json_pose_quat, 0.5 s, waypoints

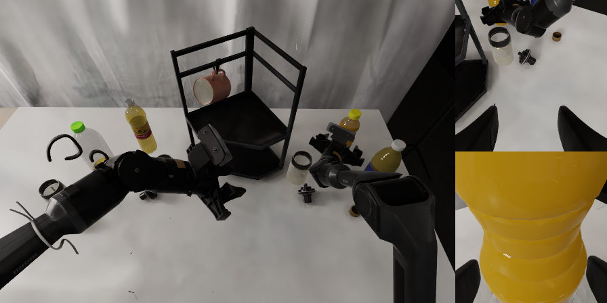R 562 -324 59, 79 -49 -37, -52 -85 0, 90. L 278 16 266, 34 -68 -64, -90 -44 -1, 53. Camera 2 1 717, 62 5 -79, 5 -100 -3
{"right": {"position": [0.562, -0.324, 0.059], "rotation": [0.152, 0.797, -0.226, 0.539], "gripper": 0.090}, "left": {"position": [0.278, 0.016, 0.266], "rotation": [0.220, 0.769, -0.480, 0.360], "gripper": 0.053}}

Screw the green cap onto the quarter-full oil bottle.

{"right": {"position": [0.467, -0.247, 0.187], "rotation": [-0.115, 0.813, -0.325, 0.470], "gripper": 0.091}, "left": {"position": [0.299, -0.090, 0.209], "rotation": [0.198, 0.785, -0.468, 0.354]}}
